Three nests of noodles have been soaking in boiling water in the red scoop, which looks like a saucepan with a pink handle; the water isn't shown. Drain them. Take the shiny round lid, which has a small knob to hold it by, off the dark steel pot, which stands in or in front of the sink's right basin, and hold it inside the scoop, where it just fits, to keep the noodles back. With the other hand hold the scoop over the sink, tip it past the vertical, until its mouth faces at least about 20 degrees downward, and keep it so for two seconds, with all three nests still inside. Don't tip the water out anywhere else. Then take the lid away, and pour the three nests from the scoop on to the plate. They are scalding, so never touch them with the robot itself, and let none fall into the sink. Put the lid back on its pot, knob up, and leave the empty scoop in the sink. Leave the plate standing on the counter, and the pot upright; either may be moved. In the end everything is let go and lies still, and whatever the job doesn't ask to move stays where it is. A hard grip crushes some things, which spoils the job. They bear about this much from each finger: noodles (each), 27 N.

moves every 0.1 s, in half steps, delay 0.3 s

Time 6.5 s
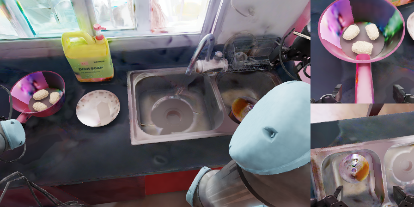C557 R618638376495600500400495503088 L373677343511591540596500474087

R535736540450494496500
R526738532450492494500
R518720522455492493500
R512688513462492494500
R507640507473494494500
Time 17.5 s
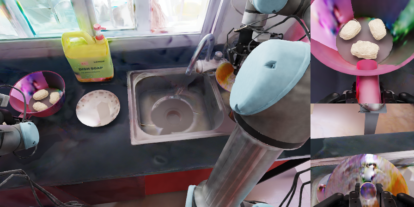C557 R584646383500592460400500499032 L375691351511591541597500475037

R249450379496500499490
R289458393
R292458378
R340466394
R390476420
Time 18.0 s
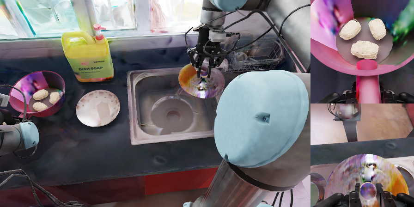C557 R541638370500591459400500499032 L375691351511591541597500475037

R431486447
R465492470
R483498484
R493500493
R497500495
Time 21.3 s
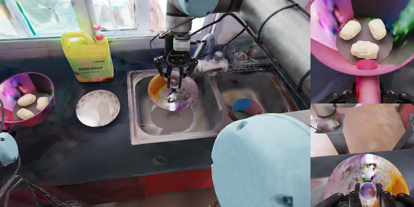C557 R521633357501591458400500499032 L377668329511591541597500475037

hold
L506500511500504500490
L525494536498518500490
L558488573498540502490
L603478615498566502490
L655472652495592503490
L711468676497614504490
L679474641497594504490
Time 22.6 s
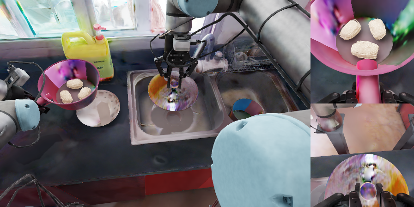C557 R521633357501591458400500499032 L410663357530592525563500423037

L744492554500592498490
L776494538500600498490
L727496526500582498490
L747498510501586496490
L740500492499584496490
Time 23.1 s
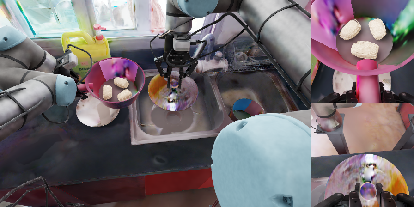C557 R521633357501591458400500499032 L446661370539592508519500402037

L728502482499578496490
L686502477499564496490
L628502481500544498490
L578502487500526498490
L542500492500514500490
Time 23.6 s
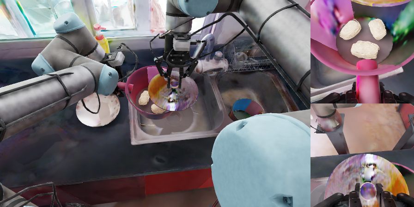C557 R521633357501591458400500499032 L481661370540591490475500403037

L521500496500506500490
L511500498
L506500499
hold
hold
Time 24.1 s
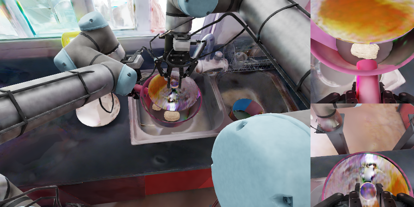C557 R521633357501591458400500499032 L491661369539591486465500406037

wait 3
R499500504 L495490505
R498500510 L494480511
R497500514 L492470517
R499500514 L491468516
R499500516 L492464521502500498490
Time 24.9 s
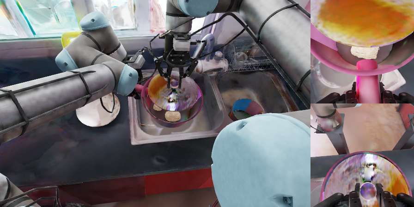C557 R521633357501591458400500499032 L491661369539591485464500407037

R498500518504500501490 L493462523504500499490
R498500520 L495460525506500499490
R498500522506500501490 L496458528508500500490
R497500524510500500490 L496458530510500500490
R499502526514500501490 L496458532514500501490
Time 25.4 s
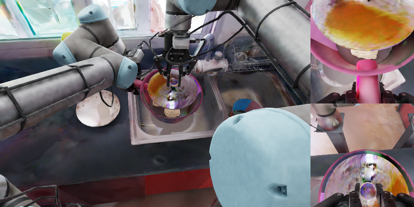C557 R521634359501591459400500499032 L490656371539591486465501407037

R498502528516500501490 L495460534516500499490
R497500524516500501490 L496462532516500499490
R497500524520500500490 L495464536520500500490
R497500524524500501490 L494466538525500499490
R497500526529500500490 L496468540529500500490
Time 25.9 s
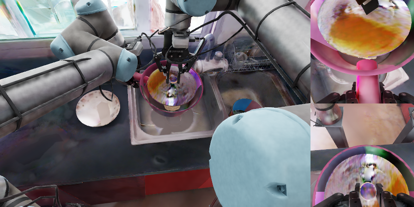C557 R521634363500593464400500498032 L490650376539592491464506407037

R497500526535500501490 L495468542537500499490
R497500526541500500490 L495470542543500501490
R498500522541500500490 L496474538541500500490
R498500520547500499490 L496472538547500499490
R498500518553500501490 L497468536553500501490
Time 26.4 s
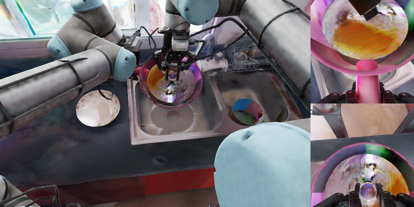C557 R520634367500598478400500498032 L489646382539592505465520409037

R499500514559500502490 L497464532559500500490
R500500510563500501490 L499460526563500501490
R500500508565500501490 L498458520565500501490
R501498506567500502490 L499456516567500502490
R501498504567500502490 L498454512567500502490
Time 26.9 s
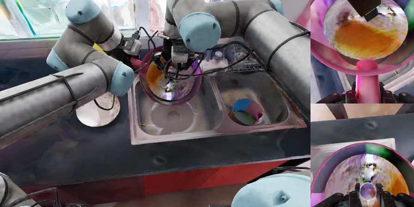C557 R520635370500600505400500498032 L489642388539587529464543417037

R501498504569500502490 L498452510567500500490
R502498502569500502490 L497452505567500500490
R502498502569500502490 L497452504567500500490
R500496502567500502490 L498452500567498500490
R500496502567500502490 L497452495567498500490
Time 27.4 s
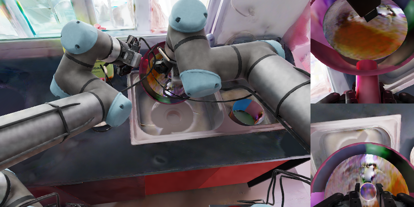C557 R520635371499594535400500498032 L489636390539574555464567435037

R500494502567500502490 L498452491567498500490
R502494500567500502490 L496456489567500502490
R502494500567500502490 L497456487567500502490
R502496500565502501490 L495458485565500501490
R502496498551502502490 L495468485551498500490
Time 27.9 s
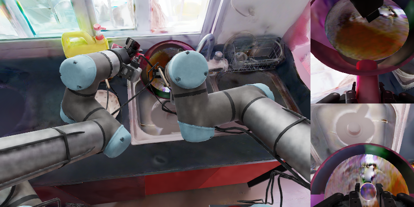C557 R520635372498573568400500498032 L489628390538548579464586465037

R502496498547502501490 L495472485547498499490
R502498498545500501490 L495474483545498501490
R500498498543500501490 L497476485543500501490
R500498498541500500490 L497478483541500500490
R500498498539500500490 L497480483538500502490
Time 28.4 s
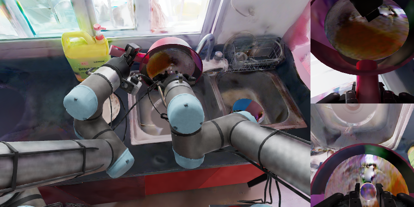C557 R520634373498550587400500498032 L489623388538523590464593492037

R502498498536500501490 L497482483536500501490
R502498498535500501490 L497484485533500501490
R502498498524500501490 L496488489524500501490
R500498498522500501490 L496490489522500501490
R500498500520500500490 L498490489520498500490
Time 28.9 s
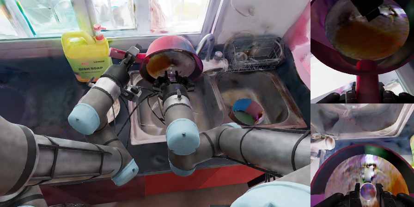C557 R520634373498533594400500498032 L489620386538506592463593509037

R500498500520500500490 L498490489520498500490
R500498500520500500490 L498490489520498500490
R500498500520500500490 L498490489520500500490
R500498500518500500490 L500490492518500500490
R500498500518500500490 L500492492518500500490
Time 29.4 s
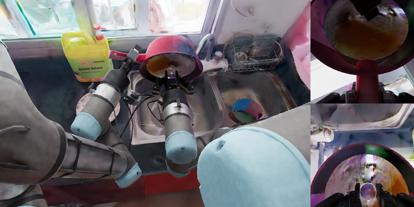C557 R520634373498520598400500498032 L489618384538494592463590521037

R502498500514500501490 L499494494514500501490
R502498500512500500490 L499494494512500500490
R502498500512500500490 L499494494512500500490
R500498500512500500490 L500494492512500500490
R500498500512500500490 L500494492512500500490
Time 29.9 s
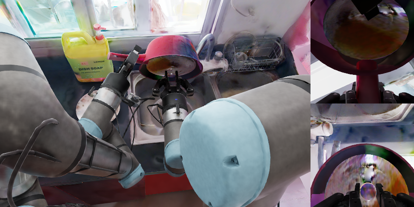C557 R520634373498512599400500498032 L489617383538486592463588529037

R500498502514500501490 L500494492515500499490
R500498502514500501490 L500494492515500499490
R500498500512500500490 L499496494510500500490
R500498500510500500490 L499496494510500500490
R500498500512500500490 L500496492510500500490
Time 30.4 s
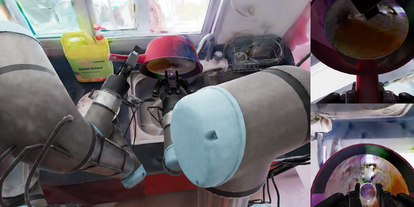C557 R520634373498505600400500498032 L489616382538480590463586535037

R502500500510500500490 L501496494510500500490
R500500500508500500490 L501496494508500500490
L501496496
hold
hold
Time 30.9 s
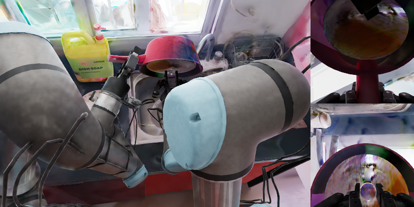C557 R520634373498500600400500498032 L489616381538475589463584539037

hold
hold
hold
hold
hold
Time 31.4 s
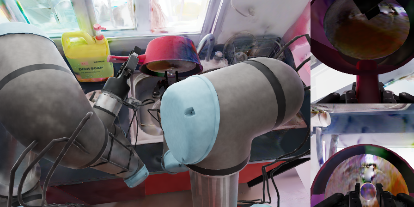C557 R520634373498498600400500498032 L489615381538474589463583541037

hold
hold
hold
hold
hold
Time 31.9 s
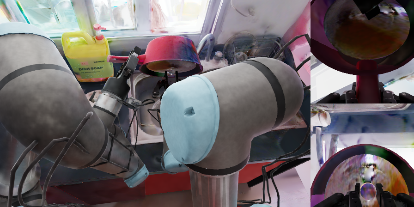C557 R520634373498498600400500498032 L489615381538474589463583541037

hold
hold
hold
hold
hold
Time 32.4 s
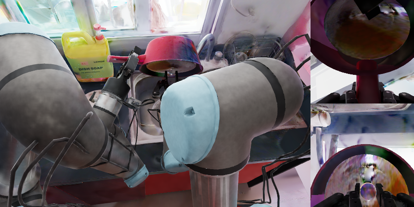C557 R520634373498498600400500498032 L489615381538474589463583541037

hold
hold
hold
hold
hold
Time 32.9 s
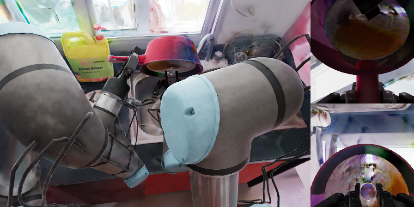C557 R520634373498498600400500498032 L489615381538474589463583541037

hold
hold
R500500498494500501490 L500504502494500501490
R501500496488500500490 L499506504488500500490
R502502492473500501490 L501512506473500501490
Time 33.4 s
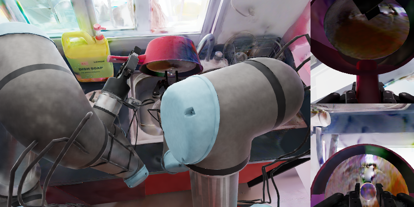C557 R520633373498498600400500498032 L489615381538474589463583541037

R502502488462500498490 L500516508463500501490
R501504484451500500490 L502522511451500500490
R502504480443500499490 L500526510443500499490
R503506476437500499490 L500530510437500497490
R503506474435500499490 L500534508435500499490
R505506475433500498490 L499536506433500498490
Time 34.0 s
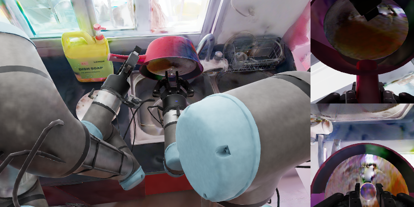C557 R520633372498512599400500498032 L489617382538487592463588528037

R504506472433502498490 L497540505433500498490
R504502472433502498490 L496542501433498498490
R504502472433502498490 L496542499433498498490
R504500470433500498490 L496542497433498498490
R504498468433500500490 L497542493431498498490
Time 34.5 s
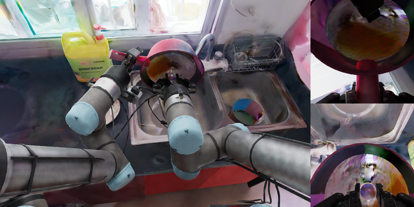C557 R520635369498548588400500498032 L490622384539521590463593494037

R505494464433500500490 L498542491431498498490
R504488460431500500490 L498542487431498498490
R505482456439500500490 L499538485439498498490
R503478454449500500490 L499532485449500500490
R504474452457500499490 L499526485457500499490
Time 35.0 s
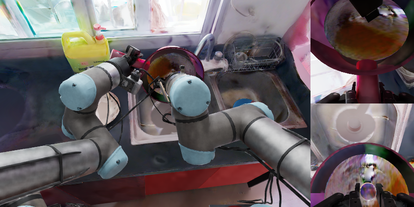C557 R520635365499575566400500498032 L490629383538551577464585462037

R503472456465500499490 L498520487465500499490
R502472460474500499490 L498516487474500499490
R501472464478500499490 L500512490478500499490
R503474468482500500490 L500510492482500498490
R502478472485502501490 L500508492486498499490
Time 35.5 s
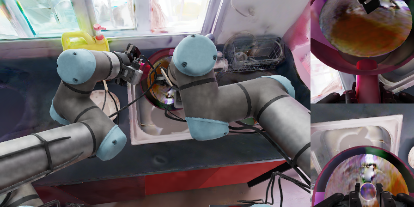C557 R521631358499589545400500498032 L490634381538568563464573443037

R501480476490502500490 L499506494490498500490
R501480478492500500490 L499504494492498500490
R502482480494500501490 L501502496494500499490
R500482482 L501502496494500499490
R499484484494500499490 L501502496
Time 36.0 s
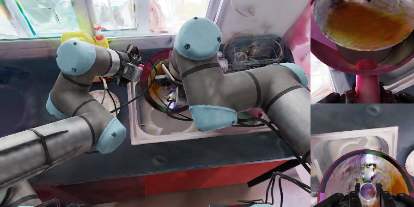C557 R521628353499592538400500498032 L490635379538573557464569437037

R501486486
R501488486 L501500496496500499490
R500488488 L498500498
R500490490
R500492490 L498500498
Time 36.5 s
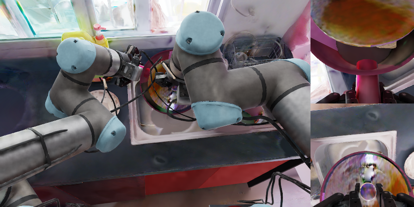C557 R521626351499593536400500498032 L490636379539574555464567435037

R500492492
R500494492
R500494492 L500500498
R500494492
R500494492 L500500498
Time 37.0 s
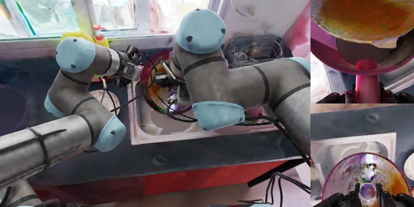C557 R521625349500594535400500498032 L490636378539574554464567434037

R500494492 L501500496
R501494494 L501502496
R501494494 L501502496
R501494494 L501502496
R499494494
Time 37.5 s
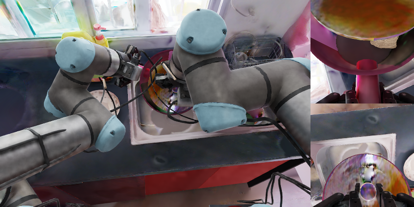C557 R521624348500594535400500498032 L490635378539574554465567434037

R500494492
R499494494 L500500498
R499496494
R501498496
hold
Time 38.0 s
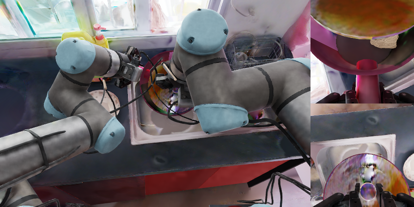C557 R522623347500594535400500498032 L490636377539574554464567434037

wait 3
L487504502498494502490
L453514503494482507490
L399530506489464516490
L336546503485442525490
L273556494483422533490
L218556481485406542490
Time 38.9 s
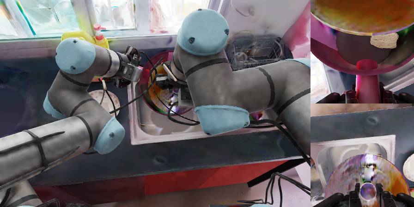C557 R522623347500594535400500498032 L487637377535576555466565432037

L269542479491424535490
L246532466496418540490
L230518451501416545490
L284510458503434537490
L268496444506432542490
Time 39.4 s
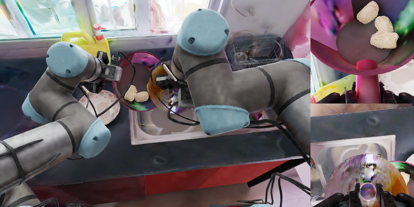C557 R522623346500594535400500498032 L453644376498583556486555418037

L272484437512434543490
L275476431515436546490
L299470434516444542490
L346472446513458535490
L397480463509474524490
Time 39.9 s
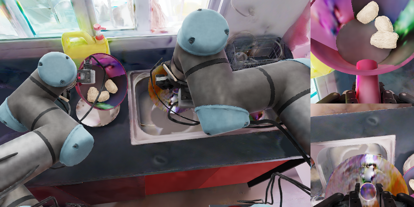C557 R522623346500594535400500498032 L418645368460577550506556417037

L441486478505486513490
L469494490503492507490
L485496495
L492498498
L494500499
